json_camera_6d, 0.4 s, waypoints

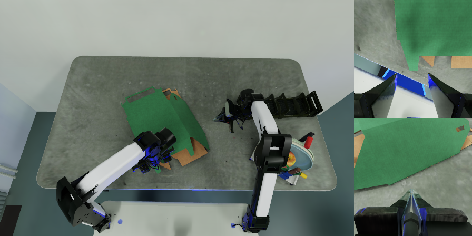R 187 10 995, -75 29 60, 2 -89 45, 0. L -87 187 829, -3 45 89, 89 -39 23, 48. Camera 959, 2 -44 -90
{"right": {"position": [0.187, 0.010, 0.995], "rotation": [-0.661, -0.347, -0.665, 0.018, -0.893, 0.449], "gripper": 0.000}, "left": {"position": [-0.087, 0.187, 0.829], "rotation": [-0.454, -0.800, 0.391, 0.890, -0.395, 0.226], "gripper": 0.048}}

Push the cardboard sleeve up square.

{"right": {"position": [0.162, 0.029, 1.009], "rotation": [-0.670, -0.331, -0.664, 0.013, -0.901, 0.435], "gripper": 0.000}, "left": {"position": [-0.086, 0.208, 0.864], "rotation": [-0.455, -0.798, 0.395, 0.890, -0.398, 0.222], "gripper": 0.048}}
